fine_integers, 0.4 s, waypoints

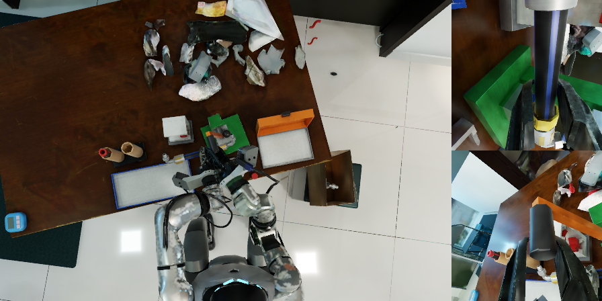R 362 37 275, 84 51 -21, 23 -67 -71, 20. L 375 69 82, 86 18 -48, 47 11 88, 17. Camera 261 5 1189, 10 -1 -99, -5 -100 0
36165,3720,27545,-19585,2603,-12432,2004,37513,6896,8193,14120,17593,10301,1745

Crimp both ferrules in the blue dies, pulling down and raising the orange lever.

36325,3308,27810,-19494,2799,-12538,3636,37015,6467,8556,14492,17024,10042,0
